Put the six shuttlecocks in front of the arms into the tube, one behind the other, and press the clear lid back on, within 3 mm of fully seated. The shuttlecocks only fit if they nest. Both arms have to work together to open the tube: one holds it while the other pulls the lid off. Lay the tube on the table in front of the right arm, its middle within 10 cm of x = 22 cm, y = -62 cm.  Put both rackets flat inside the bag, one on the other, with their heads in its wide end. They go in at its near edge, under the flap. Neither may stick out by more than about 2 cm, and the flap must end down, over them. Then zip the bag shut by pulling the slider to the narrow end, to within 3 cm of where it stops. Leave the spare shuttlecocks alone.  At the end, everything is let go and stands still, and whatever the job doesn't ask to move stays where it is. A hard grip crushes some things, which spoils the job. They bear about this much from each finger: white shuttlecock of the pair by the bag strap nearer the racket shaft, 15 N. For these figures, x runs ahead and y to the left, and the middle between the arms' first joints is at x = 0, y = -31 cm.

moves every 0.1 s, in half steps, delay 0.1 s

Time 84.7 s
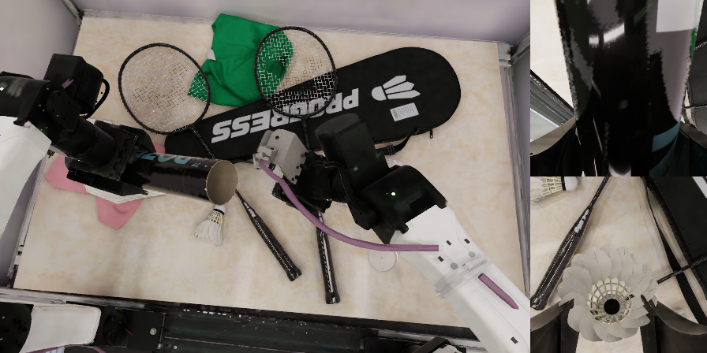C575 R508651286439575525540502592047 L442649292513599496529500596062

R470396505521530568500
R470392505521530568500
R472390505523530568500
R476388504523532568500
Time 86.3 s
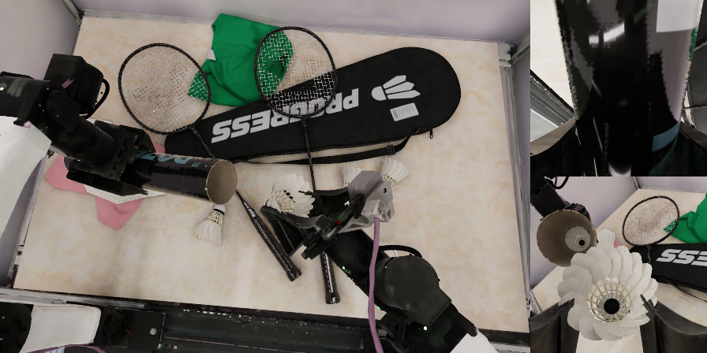C575 R501620277432498574566542562047 L442649292513599496529500596062

R519380490522540574500
R510406499518534562500
R501436506513528551500
R497460510510520537500
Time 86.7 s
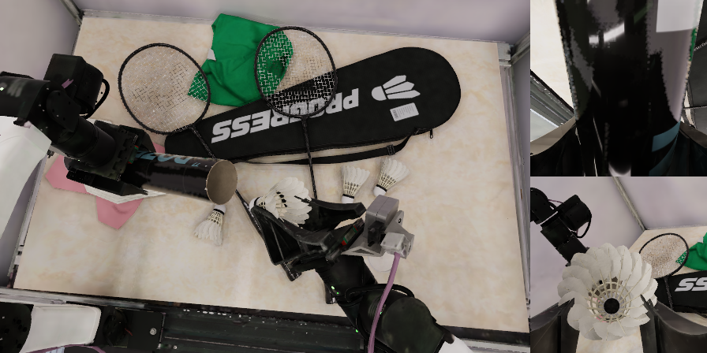C575 R499610275446479581564553556047 L442649292513599496529500596062

R497466506509516531500
R500460502511510529500
R500458498511508527500
R500460496511506525500
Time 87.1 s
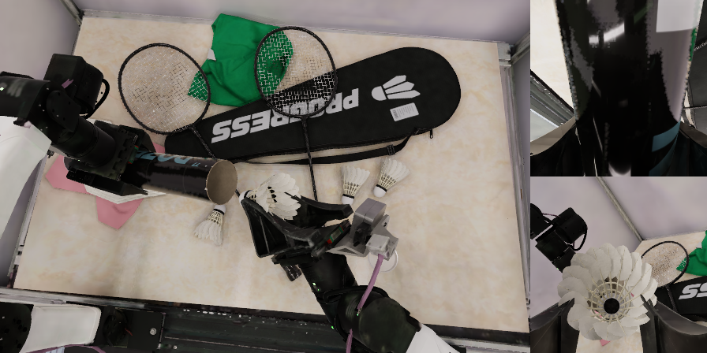C575 R496612277453475585564557552047 L442649292513599496529500596062

R495460494511504525500
R493462495510504523500
R497460494510504521500
R503456494510504519500
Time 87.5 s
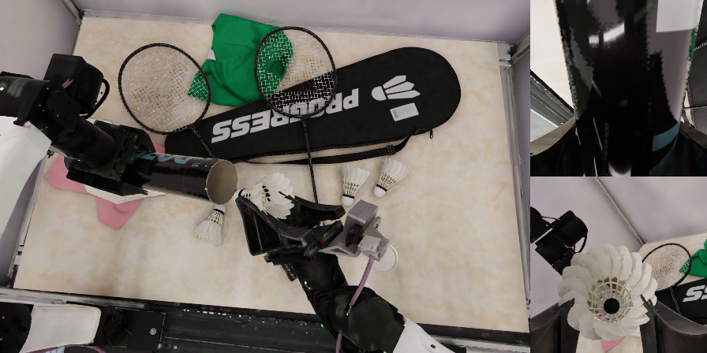C575 R494613278456474586563559551047 L442649292513599496529500596062

R507448493510502519500
R507448493510502519500
R507452493510502517500
R507452493510502517500
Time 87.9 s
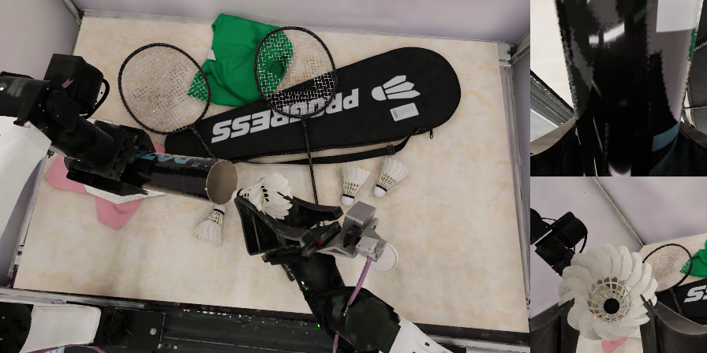C575 R494613278457473586563560550047 L442649292513599496529500596062

R505456493510500515500
R506466495507500511500
R504480496505500506500
R502492498
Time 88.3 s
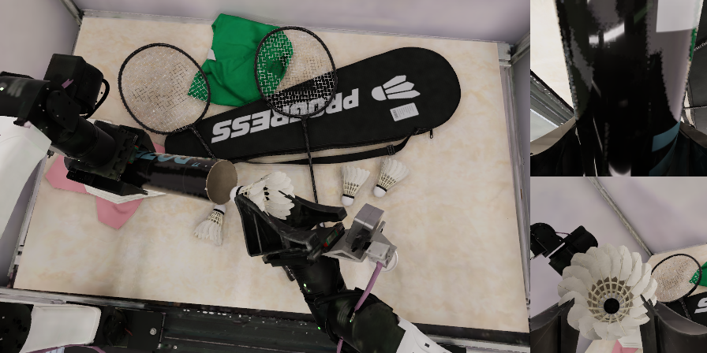C575 R494608277459467585559562552047 L442649292513599496529500596062

hold
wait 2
R484512506
R471520509
R461528512
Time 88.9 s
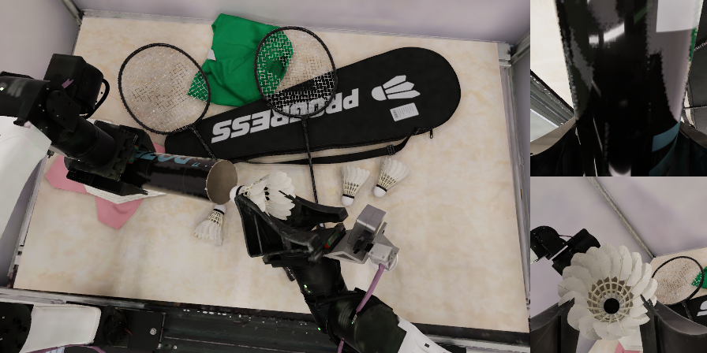C575 R494607277460465585558562553047 L442649292513599496529500596062

R467532511
R475526509
R483516508
R481514508
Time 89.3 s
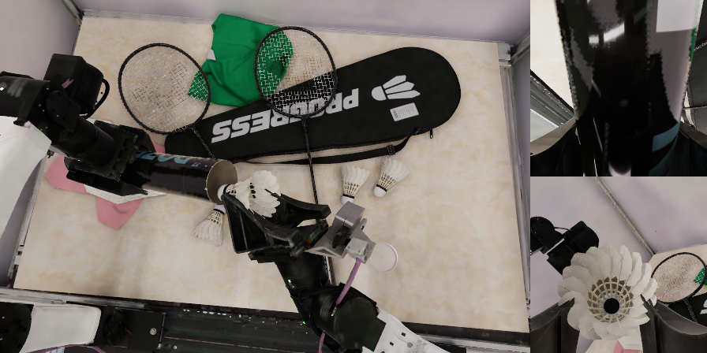C575 R489610278459466585558561553047 L442649292513599496529500596062

R479522508
R481522508
R481520506
R481520506
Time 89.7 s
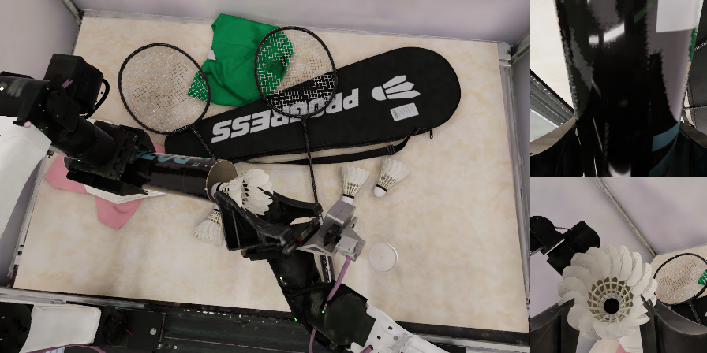C575 R486611279459465585558562553047 L442649292513599496529500596062

R482520506
R488520505
R492518505
R494514503
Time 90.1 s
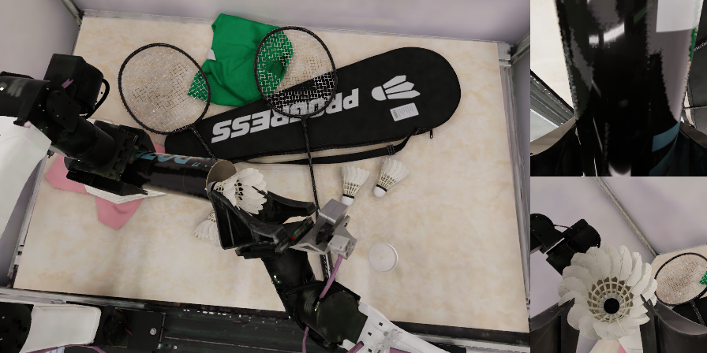C575 R485612280460465584558562553047 L442649292513599496529500596062

R494516503
R494516503
R494518503
R494516503
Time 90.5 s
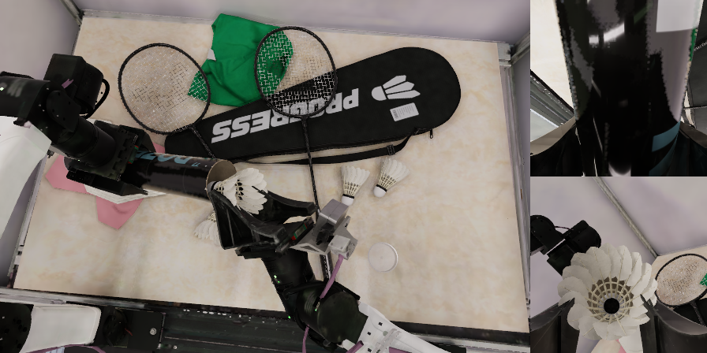C575 R485612280460465584558562553047 L442649292513599496529500596062

R496510502
R498504500
R500502500
hold
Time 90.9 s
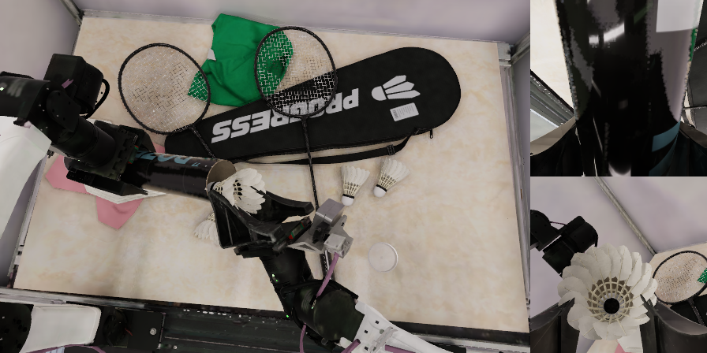C575 R484614280459466585559561553047 L442649292513599496529500596062

R500502500500500500532
R500502500500500500532
R498500498500498500525
R493498495
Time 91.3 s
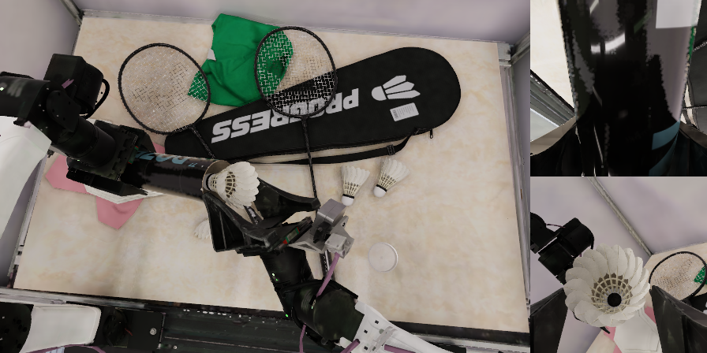C575 R485614281461466586560562551077 L442649292513599496530500596062

R494498497
R496500496
hold
hold
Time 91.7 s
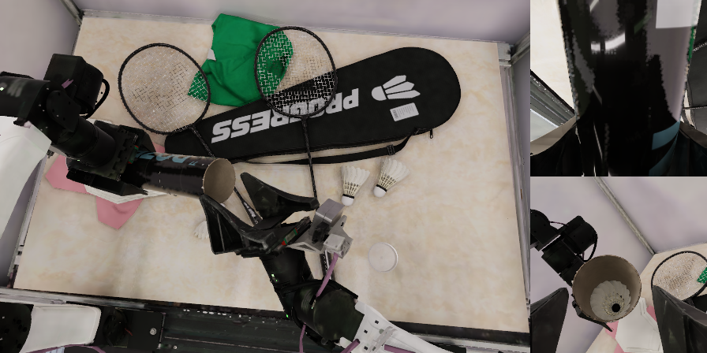C575 R484614280459466585559561553078 L442649292513599496528500596062

hold
hold
hold
R525498491490504497500
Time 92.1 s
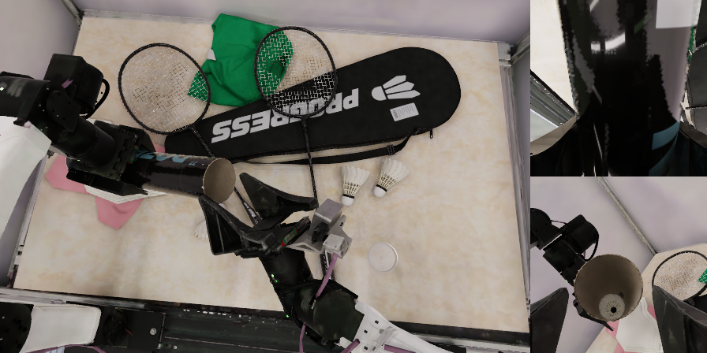C575 R484614280459466584559561553078 L442649292513599496528500596062

R547494483481506496500
R538520480469510491500 L506500518506502497490
R518548482459514488500 L512498535510504495490
R487596491450516481500 L515498553515506492490
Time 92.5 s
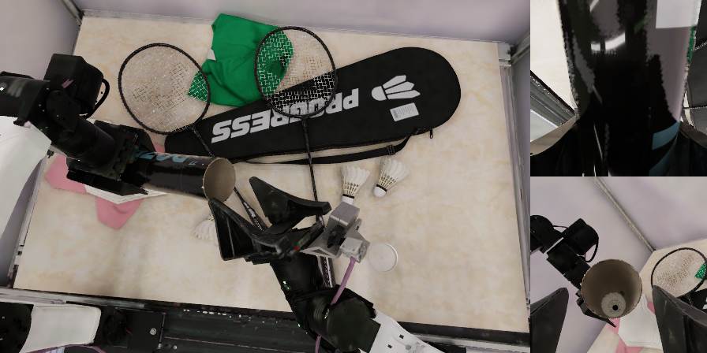C575 R488611277460470586558564549078 L442649293513599497528499596062

R472628499443518474500 L519498564517508490490
R476624502443520476500 L521500568519510490490
R480616500443522478500 L523498568519512488490
R484614498443522478500 L523496570521514488490
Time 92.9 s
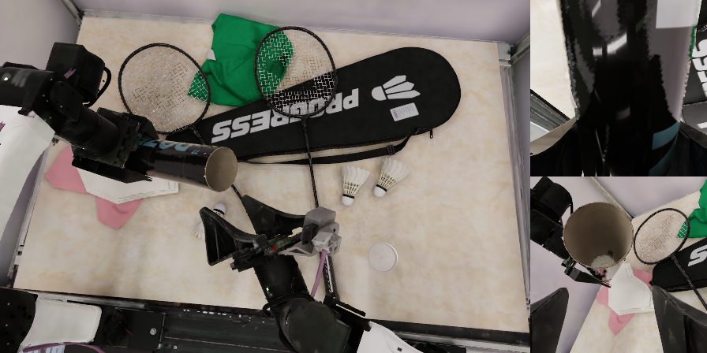C575 R483624275461495592566569532078 L444649300515599503529493595062

R485616495443524476500 L525494570521514488490
R487618493445524475500 L525494572523516488490
R491620491445524473500 L525494572523514488490
R495620488447522473500 L525494572523516488490
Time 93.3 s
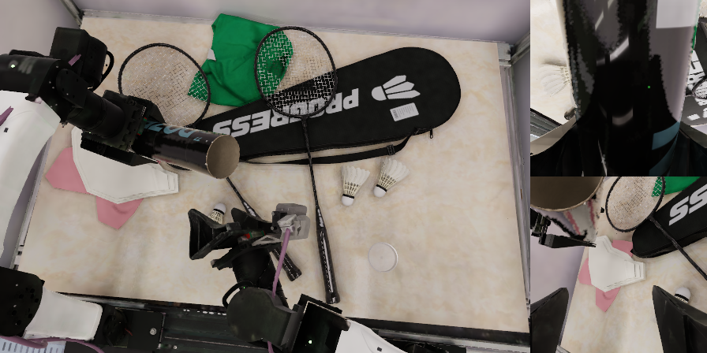C575 R476637274467522592572569510078 L446649309519598510533484593062

R499616488447522473500 L526494574523514488490
R498614484447522473500 L520494556519512490490
R498612480447520475500 L516494539513510493490
R508584483462516480500 L510494521510508495490
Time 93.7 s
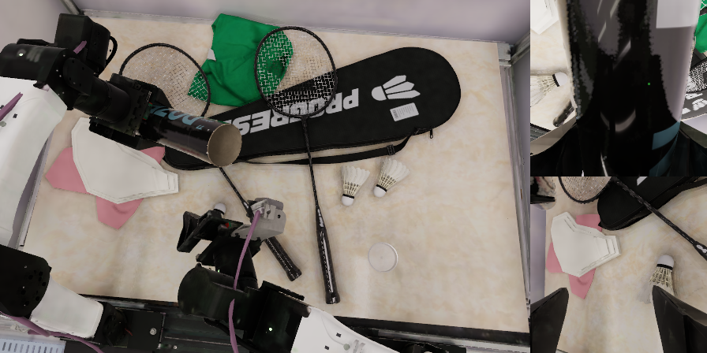C575 R471651274477547585578561488078 L448649317523596516535476591062

R514578482466514479500 L510492515508508495490
R515566486468514481500 L509494513506508495490
R503558494470514483500 L509494513506506495490
R508546497478512484500 L507496513506506495490
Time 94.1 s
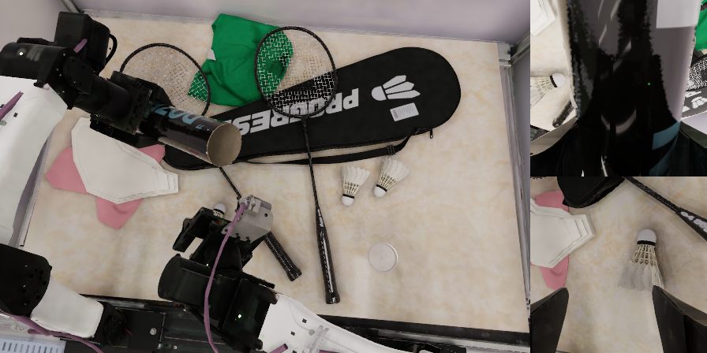C575 R469662271483563576581553474078 L449649318524596518536475590062

R518544494480510484500 L505498508504504498490
R522536498484510485500 L502500504
R516530502487510487500
R515528507489510487500
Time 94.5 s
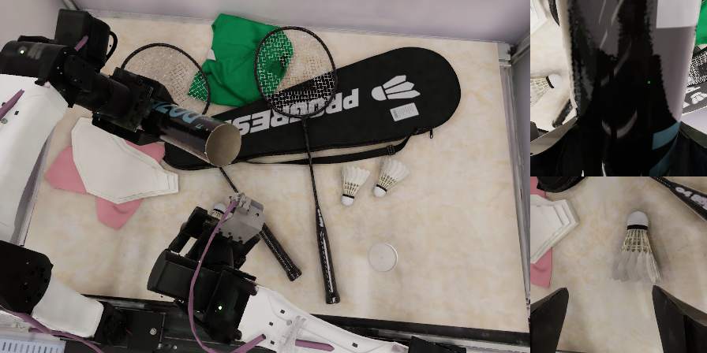C575 R467667268487571569582547467078 L449649319525595519538472588062

R517528506489510487500
R519528508489510487500
R519526508491510487500
R519524508493508487500
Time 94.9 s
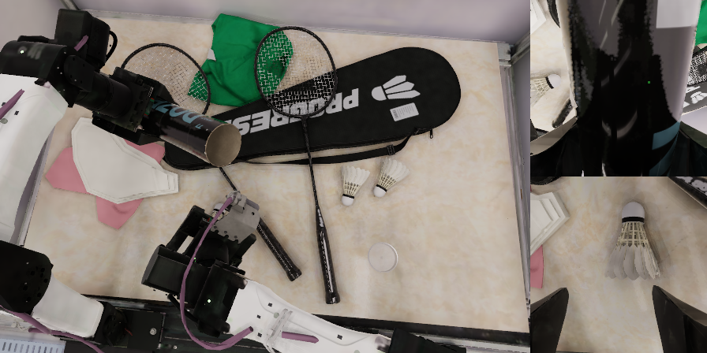C575 R466670268490576564582543462078 L450649319526595519538472588062

R521518510495508488500
R523512510497506488500
R523508512501506490500
R523504514501506490500
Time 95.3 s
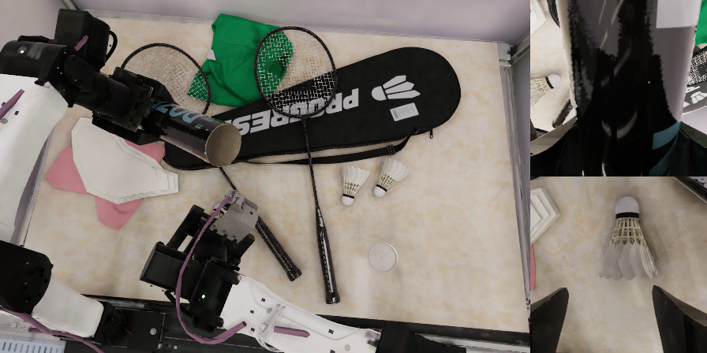C575 R466672267492578561582540460078 L450649319526595519538472588062

R522506514503506492500
R522506514503506492500
R520506514503506492500
R517504510503504492500
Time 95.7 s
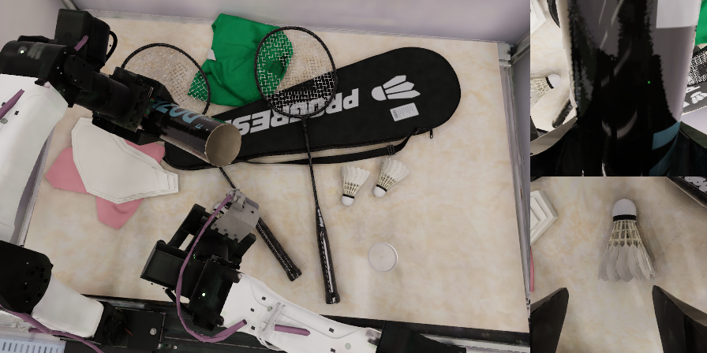C575 R467673268493579561582539459078 L450649319526595519538472588062

R511500509503502494500
R507496507
R503494506
R500496504
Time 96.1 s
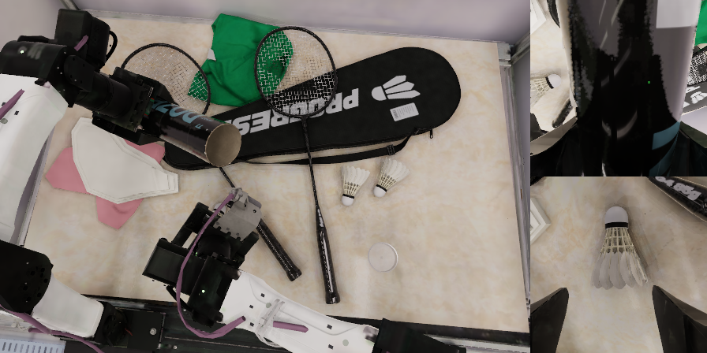C575 R468674268496579561583537458078 L450649319526595519538472588062

R498496502
hold
hold
hold
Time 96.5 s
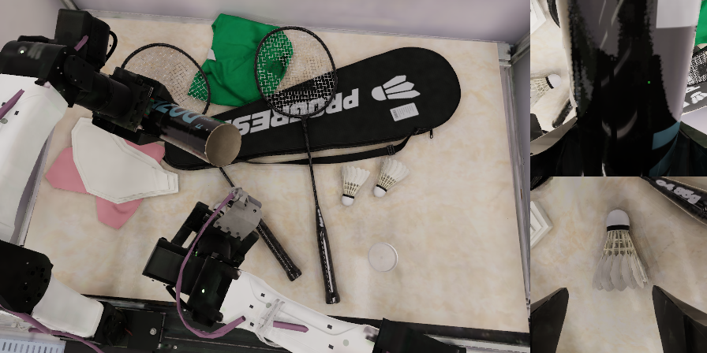C575 R468673269497578562583537458078 L450649319526595519538472588062

hold
hold
R499522514500498500484
R498538524500498500484
R497550534500496500488
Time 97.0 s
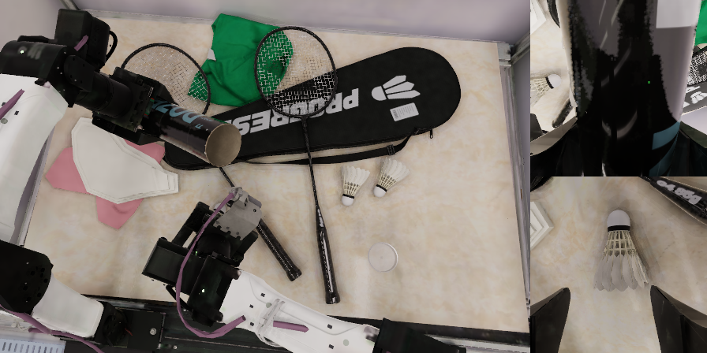C575 R468673270496578562583537458069 L450649319526595519538472588062

R499558528
R498556516498494500500
R495548507498494500500
R492540501498494502500
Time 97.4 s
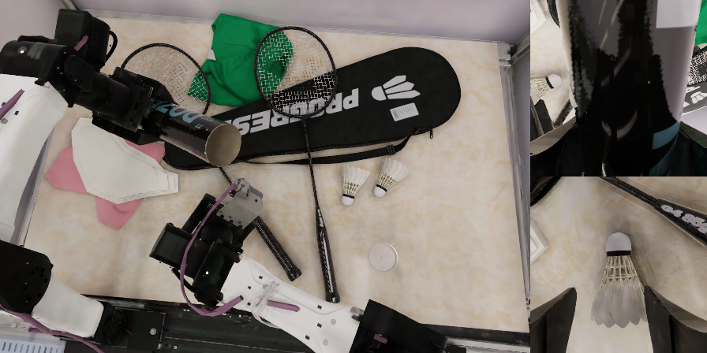C575 R469679275498577563583537458063 L450649319526595519538472588062

R494536501496494502500
R498534500496494500500
R498536500496494500500
R498538498496494500500
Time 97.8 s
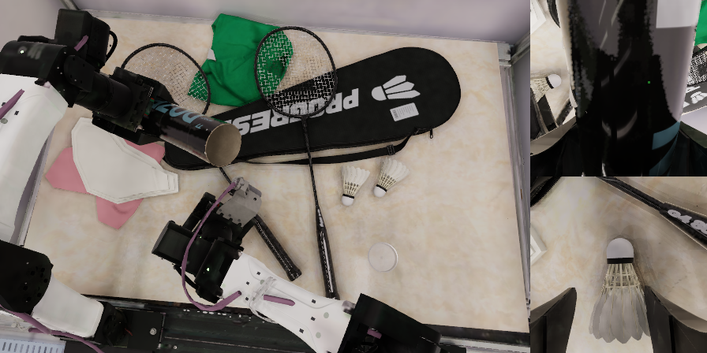C575 R468682277497577564583538458063 L450649319526595519538472588062

R497536494494494501500
R499530492494494501500
R499524490494494501500
R499520490494494501500
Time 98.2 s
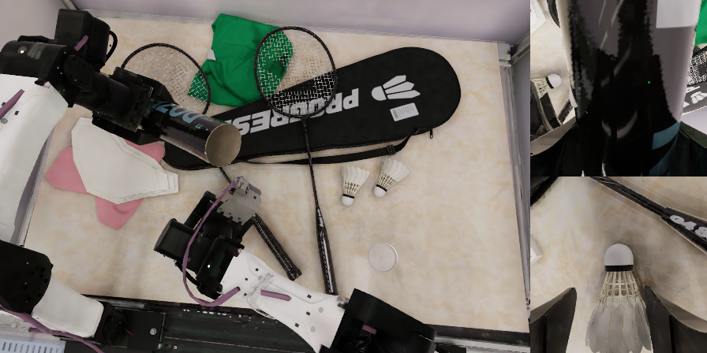C575 R468684278497576564583538459063 L450649319526595519538472588062

R501520488494494501500
R501520486494494501500
R501518488494496501500
R497510492
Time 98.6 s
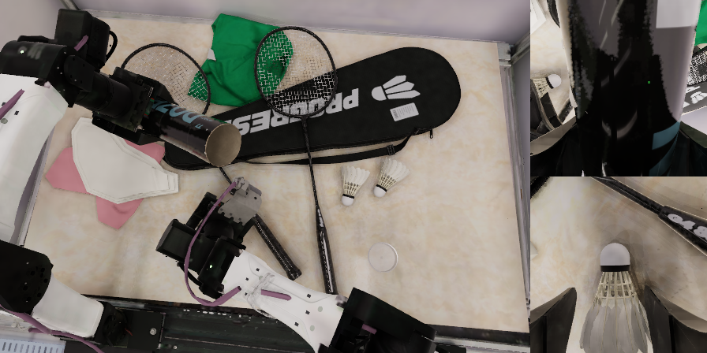C575 R468686277496577564583538460062 L450649319526595519538472588062

R499508492
R501510492
R501508494
R501508494
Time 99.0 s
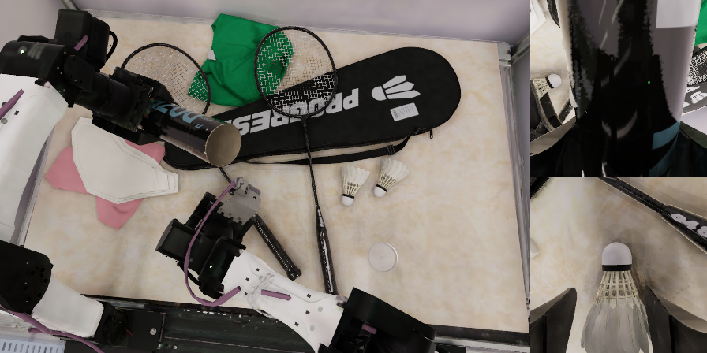C575 R468686277495577564584538460062 L450649319526595519538472588062

R501508494
R501508494
R501508494
R501508494
R501508494
R501508494496500500495
R501508494496500500495
R501508494496500500492
R502506496498500500492
R502506496498500500492
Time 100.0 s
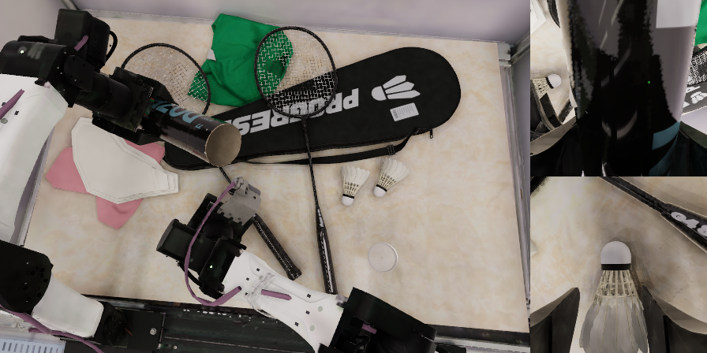C575 R468686277495577563584538460055 L450649319526595519538472588062

R502504498498502500492
R502504498498502500492
R502502500500502500492
R502502500500502498492
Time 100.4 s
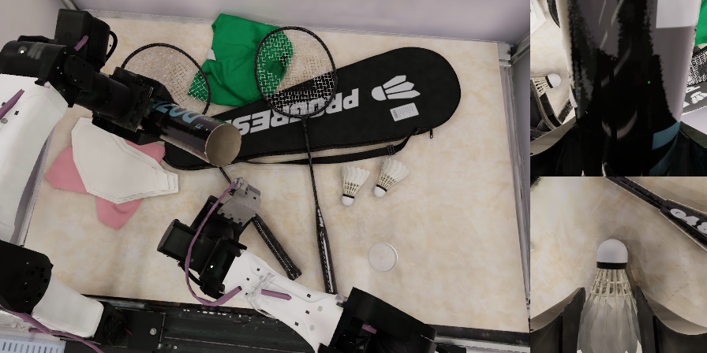C575 R468687277494578562584538460045 L450649319526595519538472588062

R502502500500502498495
R502500500500502498495
R502502500500502498506
R502500502
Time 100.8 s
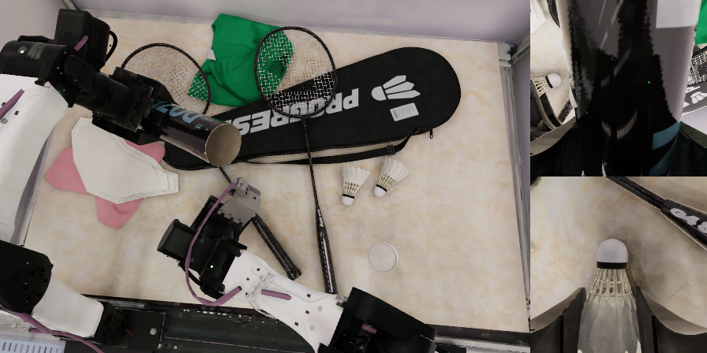C575 R468687276494578562584538460044 L450649319526595519538472588062

hold
hold
R505458485
R507414471500500500500
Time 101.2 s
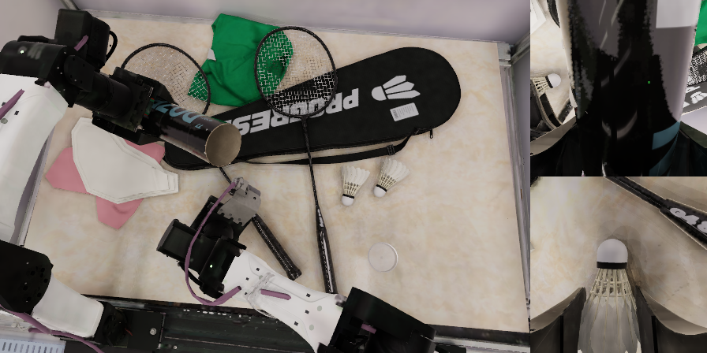C575 R468687276495578562583538460044 L450649319526595519538472588062

R517376470495492511500
R521338474492486525500
R507346485497486530500
R516356496492480537500
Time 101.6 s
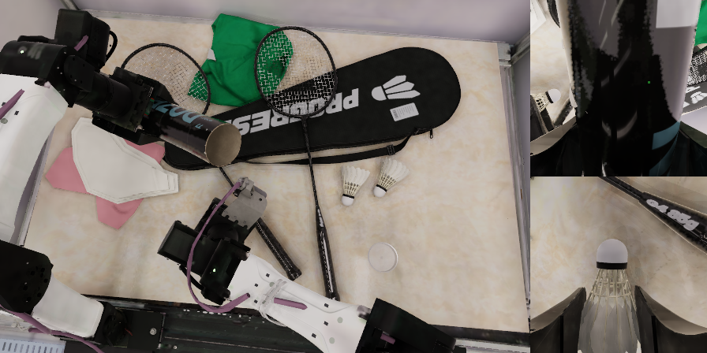C575 R471677273493582557583536458044 L450649319526595519538472588062

R527386505487476535500
R541398504480470538500
R535380507481466546500
R524360502483462554500
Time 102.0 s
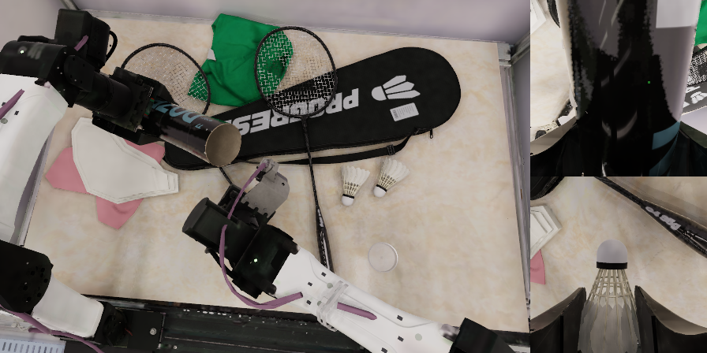C575 R478664274479585549579544458044 L450649319526595519538472588062

R520356496484458556500
R523364490483456554500
R527368485483456552500
R525362485485456554500
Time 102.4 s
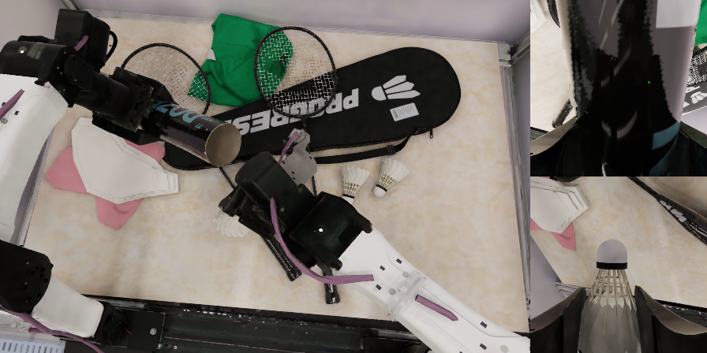C575 R484650278456583535572555458044 L450649319526595519538472588062

R521346486488456560500
R522336484490456561500
R526334481490456561500
R528338479492456561500
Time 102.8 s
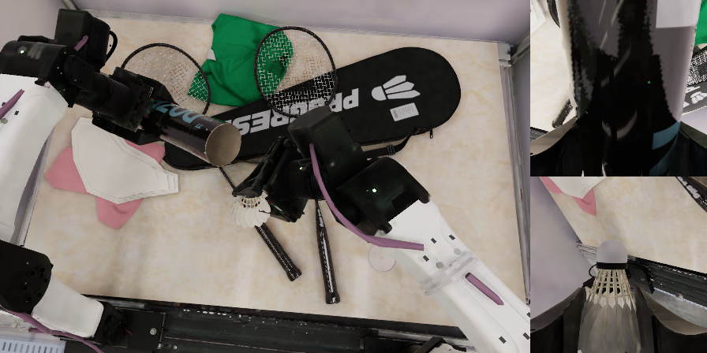C575 R490637280437575518564564457044 L450649319526595519538472588062

R530348477490456561500
R530364477486456558500
R532374477484456556500
R510404481489462547500
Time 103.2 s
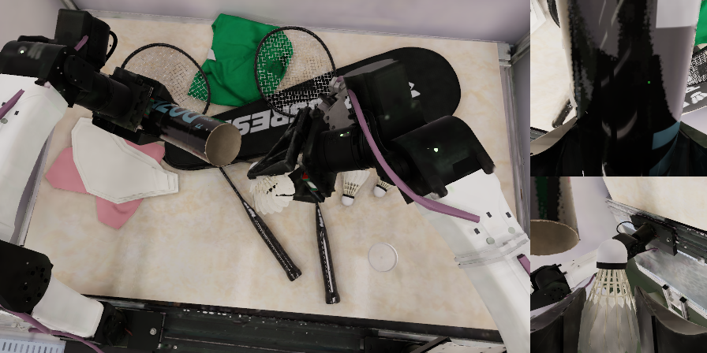C575 R496618283419559503552574458044 L450649319526595519538472588062

R494432481496468539500
R480456482501474530500
R479464488505480526500
R479462492508484523500
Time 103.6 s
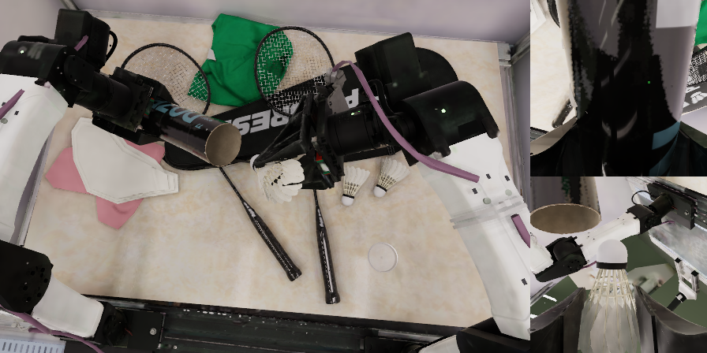C575 R497614284413548491547576455044 L450649319526595519538472588062

R479460492512486523500
R477458494514486523500
R476460496514486523500
R476460496514486521500
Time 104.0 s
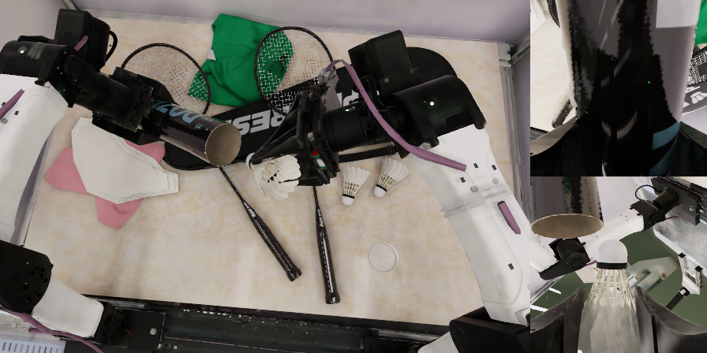C575 R496614286412545488545576454044 L450649319526595519538472588062

R479460494514488521500
R483458490516490518500
R486456485516490518500
R486458485516490517500
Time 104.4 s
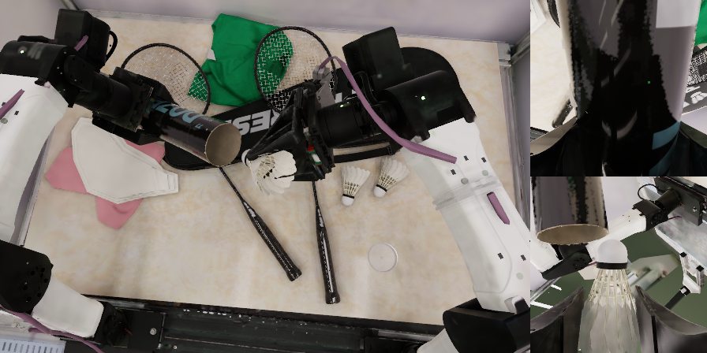C575 R494615287411544487544577454044 L450649319526595519538472588062

R488458483514490517500
R488458483514490517500
R488460485514490515500
R495466488513494511500
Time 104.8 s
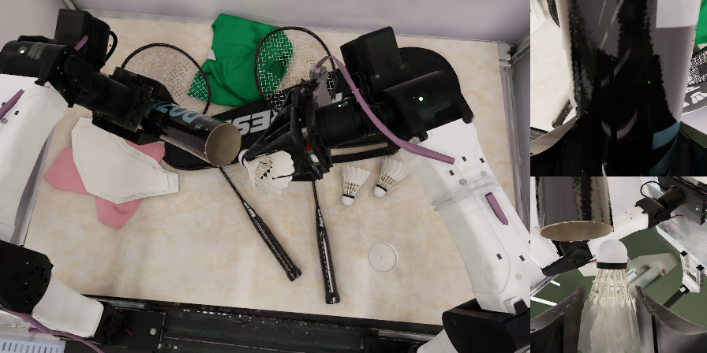C575 R493613286410541485543579456044 L450649319526595519538472588062

R499472492511496507500
R503484494509498505500
R504488496506500501500
R504490496
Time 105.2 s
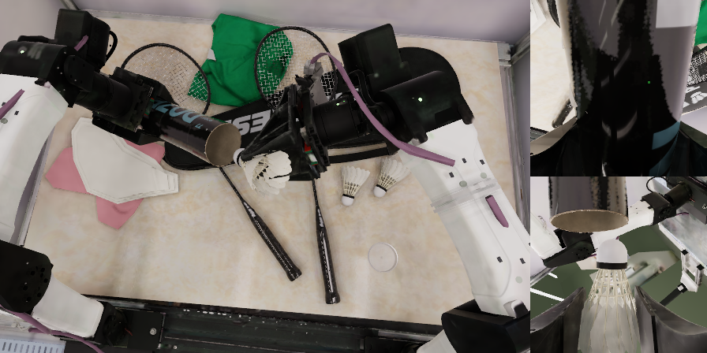C575 R492610286409538485541582459044 L450649319526595519538472588062

R504496498
hold
R502506502
R500508502
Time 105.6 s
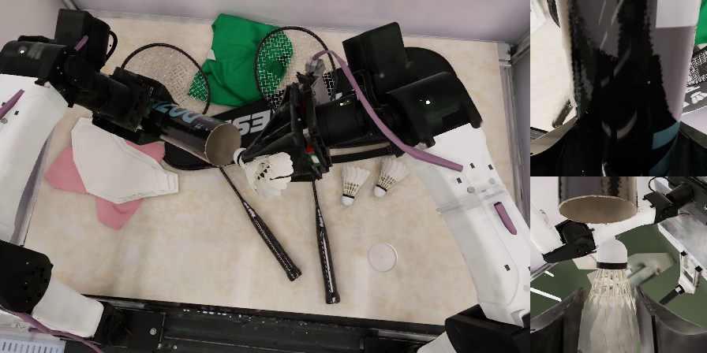C575 R492609285408537485540583462044 L450649319526595519538472588062

R500508502
R500508502
R500508502
R500508502
R500508502
R500508502
R487520513
R476528521
R469536527
R470536525
R471542529494500497500
R473542529494502497500
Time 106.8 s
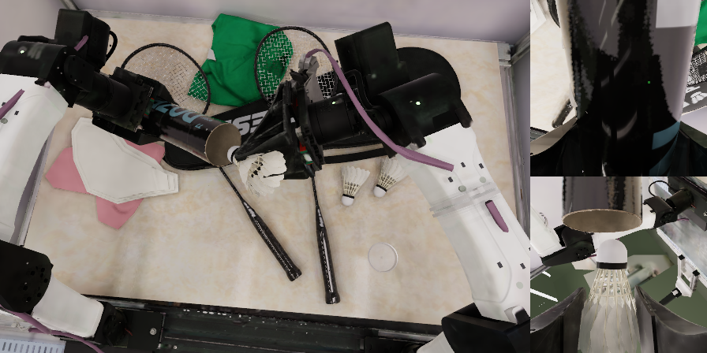C575 R490610286408537486540584464044 L450649319526595519538472588062

R473538527494502497500
R474530525
R476528523
R476528524
